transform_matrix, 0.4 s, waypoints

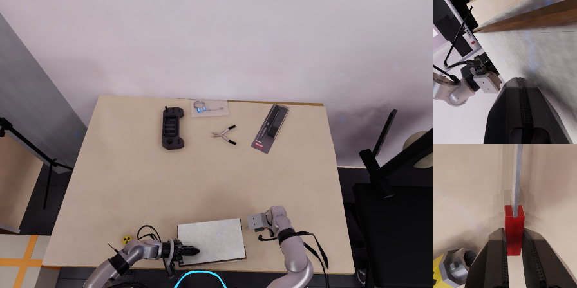R 308 -236 25, -2 -3 -100, 99 16 -3, 12. L 194 36 90, 8 -90 -42, 45 41 -79, 0. Camera 67 -23 1098, 48 1 -87, 5 -100 2
right matrix: -0.165 0.986 -0.022 0.308 0.986 0.164 -0.029 -0.236 -0.025 -0.026 -0.999 0.025; gripper: 0.012
left matrix: -0.887 0.455 0.077 0.194 0.129 0.406 -0.905 0.036 -0.443 -0.793 -0.419 0.090; gripper: 0.000

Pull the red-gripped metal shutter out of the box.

right matrix: -0.160 0.987 -0.004 0.314 0.987 0.160 -0.033 -0.235 -0.032 -0.009 -0.999 0.015; gripper: 0.000
